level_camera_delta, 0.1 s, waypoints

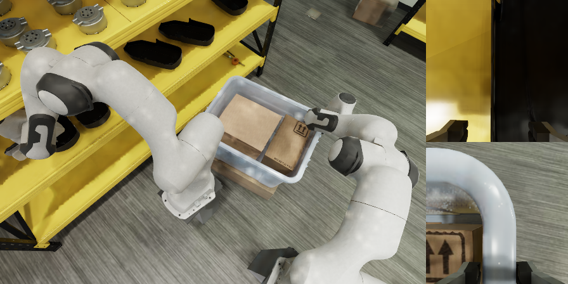R 551 1088 576, 0 100 0, 86 0 -51, 31. L -707 927 416, -8 99 9, 71 -1 71, 52. Camera 1377, 0 91 42, 100 0 0

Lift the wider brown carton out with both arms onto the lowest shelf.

R500500500500500500469 L499494496505500505504
